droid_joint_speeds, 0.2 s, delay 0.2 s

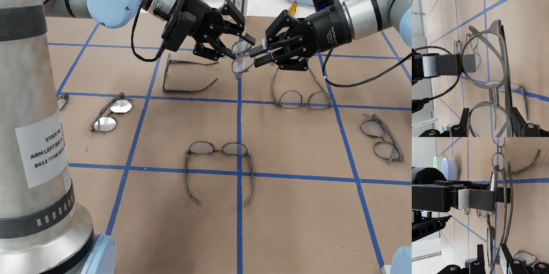R joints 87 -80 123 -127 -28 -8, 464 -22 193, -1 88 -47, 3 -47 -88, 20. L joints -91 -110 -112 -53 31 -173, 526 3 172, -5 -86 -51, 5 51 -86, 48. Camera -134 47 572, 69 4 -72, 6 -100 1

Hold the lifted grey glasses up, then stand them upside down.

[-0.01, -0.01, 0.00, 0.02, 0.00, -0.01, 1.00, 0.00, 0.00, 0.00, 0.00, 0.00, 0.00, 0.91]
